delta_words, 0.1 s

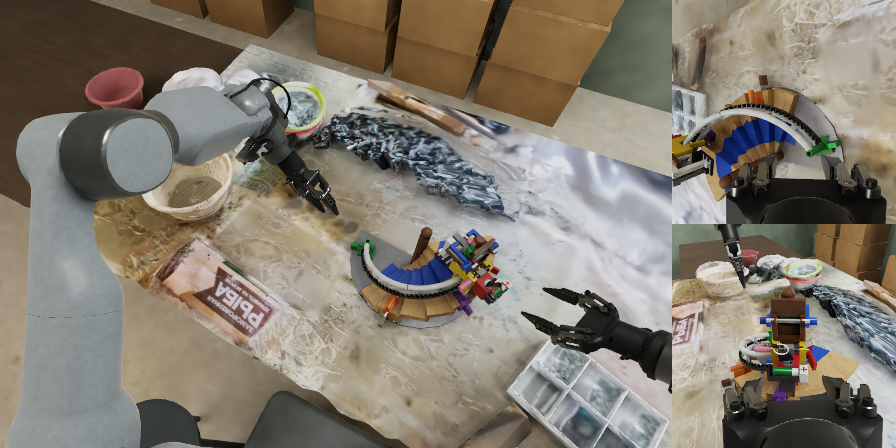R 365 690 261, -57 53 63, 75 2 66, 70. L -17 748 502, 53 80 -28, -61 59 52, 51. Camera 949, 0 85 53, 100 0 0

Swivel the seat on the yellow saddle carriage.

R left 35 up 34 away 38 tipaway 2 cw 3 tipleft 1 open 1 L open 1
